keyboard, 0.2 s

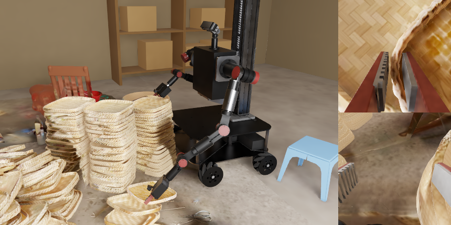R -129 712 2227, -71 65 -26, -34 1 94, 70. L -121 1010 1354, -66 74 -14, 6 24 97, 13. Camera 1088, 0 34 94, 100 0 0

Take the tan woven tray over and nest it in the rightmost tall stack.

L> d1 s1 x13
